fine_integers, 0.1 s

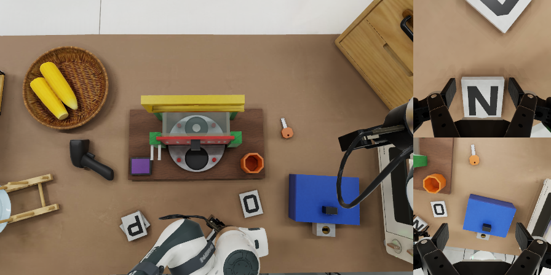R 538 -300 340, -8 1 -100, 16 -99 -2, 88. L 303 -38 0, 0 2 -100, -64 -76 -2, 77. Camera 484 11 870, 13 1 -99, -1 -100 -1
53827,-30034,34005,-31159,-2485,1204,8751,30297,-3752,11,-29310,10696,124,7716

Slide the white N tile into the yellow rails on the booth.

53827,-30036,34006,-31159,-2484,1204,8752,30093,-3528,-230,-29309,10675,43,7758
